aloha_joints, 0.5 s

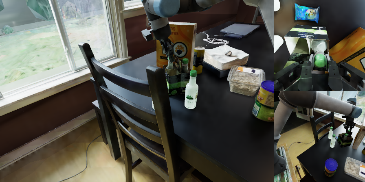R joints -190 -49 68 -107 -108 -83, 736 -72 162, -9 -30 -95, 96 -29 0, 25. Camera 96 396 482, 77 -34 -53, -45 -89 -8
[-3.318, -0.863, 1.193, -1.862, -1.882, -1.448, 0.29]

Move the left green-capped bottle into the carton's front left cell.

[-3.317, -0.881, 1.160, -1.810, -1.882, -1.447, 0.00]
